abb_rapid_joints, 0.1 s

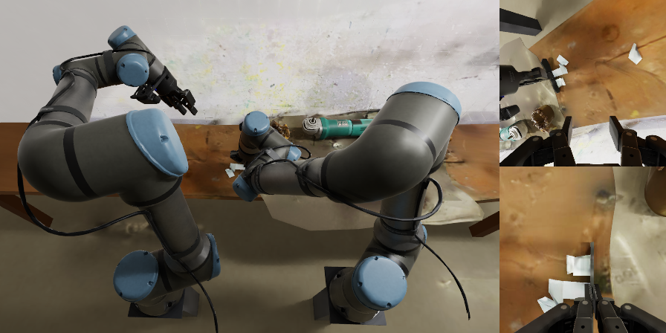R joints -38 -110 -120 -28 87 55, 452 46 22, 18 11 -98, -4 -99 -12, 5. L joints -70 -100 -97 -84 66 -135, 550 247 204, -6 -42 -90, 38 83 -41, 51. Camera -134 1 953, 52 3 -85, 3 -100 -1
T_ROB_R: MoveAbsJ [-37.5,-110.3,-119.9,-28.5,87.5,54.8], vmax, fine, tool0;
T_ROB_R: g_MoveTo 5.3;
T_ROB_L: MoveAbsJ [-69.9,-100.5,-97.1,-84.3,66.2,-134.7], vmax, fine, tool0;
T_ROB_L: g_MoveTo 50.7;

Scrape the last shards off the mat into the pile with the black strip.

T_ROB_R: MoveAbsJ [-37.3,-110.6,-119.4,-28.7,87.4,55.0], vmax, fine, tool0;
T_ROB_R: g_MoveTo 5.1;
T_ROB_L: g_MoveTo 50.4;
